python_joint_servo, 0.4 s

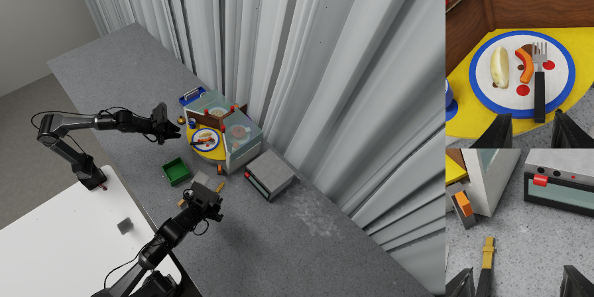R joints 6 60 -61 10 42 -9, 307 -229 207, 77 24 -59, 30 -96 -1, 49. L joints -32 85 -73 0 28 -3, 374 91 192, 71 -42 -57, -51 -86 0, 26. Camera 111 -516 1065, 34 41 -84, 77 -64 0
right.servo_j([0.113, 1.043, -1.062, 0.173, 0.725, -0.148])
right.gripper.move(0.049)
left.servo_j([-0.556, 1.475, -1.268, -0.001, 0.492, -0.061])
left.gripper.move(0.026)

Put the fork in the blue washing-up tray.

right.gripper.move(0.050)
left.servo_j([-0.556, 1.569, -1.344, -0.060, 0.557, 0.025])
